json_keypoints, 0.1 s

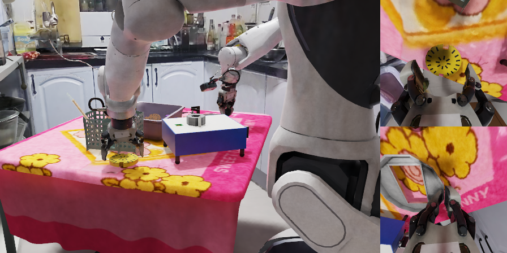R 482 -370 43, 19 -7 -98, -28 -96 2, 3. L 512 198 34, 22 -21 -95, -73 -68 -1, 102. Camera -159 890 395, 52 -81 -28, -84 -54 0
{"right": {"points": [458.6, -361.7, 160.6, 485.2, -359.4, 43.0, 478.8, -381.3, 43.4]}, "left": {"points": [485.5, 224.1, 148.1, 467.3, 156.8, 33.0, 556.2, 240.2, 34.7]}}

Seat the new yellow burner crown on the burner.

{"right": {"points": [457.2, -351.4, 191.2, 483.5, -350.2, 73.7, 477.7, -369.4, 73.9]}, "left": {"points": [487.9, 222.0, 134.9, 471.0, 156.2, 19.6, 557.2, 237.4, 21.5]}}
